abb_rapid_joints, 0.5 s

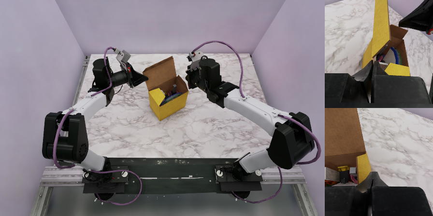R joints 31 87 64 -2 6 3, 404 -76 218, 82 37 -43, 42 -91 1, 0. L joints -7 89 54 25 54 -14, 393 121 235, 49 -87 -10, -78 -49 38, 2. Camera -107 49 848, 48 -1 -88, -1 -100 0
T_ROB_R: MoveAbsJ [31.5,86.8,64.1,-1.6,6.4,2.5], vmax, fine, tool0;
T_ROB_R: g_MoveTo 0.0;
T_ROB_L: MoveAbsJ [-6.5,89.2,53.7,25.5,54.0,-14.0], vmax, fine, tool0;
T_ROB_L: g_MoveTo 2.5;

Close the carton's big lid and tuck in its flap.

T_ROB_R: MoveAbsJ [31.7,88.0,64.3,0.1,6.9,2.5], vmax, fine, tool0;
T_ROB_L: MoveAbsJ [-6.6,89.1,53.3,25.1,54.0,-14.1], vmax, fine, tool0;
T_ROB_L: g_MoveTo 0.0;
